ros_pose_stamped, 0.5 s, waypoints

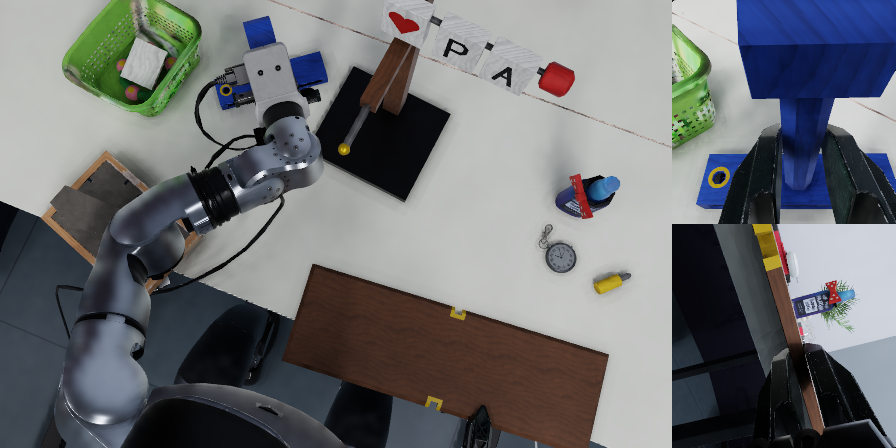R 124 -237 4, 98 19 0, 0 0 100, 7. L 435 180 82, 73 57 -37, 62 -79 0, 20. Camera 133 -37 833, 18 7 -98, 37 -93 0
right_pose: {position: {x: 0.1244, y: -0.2375, z: 0.0038}, orientation: {x: 0.448, y: 0.546, z: 0.546, w: 0.451}}
right_gripper: {position: 0.0069}
left_pose: {position: {x: 0.4346, y: 0.1804, z: 0.0817}, orientation: {x: -0.783, y: -0.272, z: -0.529, w: 0.181}}
left_gripper: {position: 0.0199}

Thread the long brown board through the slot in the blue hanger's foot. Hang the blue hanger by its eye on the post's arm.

right_pose: {position: {x: 0.1251, y: -0.2530, z: 0.0141}, orientation: {x: 0.452, y: 0.543, z: 0.542, w: 0.456}}
right_gripper: {position: 0.0000}
left_pose: {position: {x: 0.4261, y: 0.1723, z: 0.1125}, orientation: {x: -0.792, y: -0.224, z: -0.546, w: 0.157}}
left_gripper: {position: 0.0000}
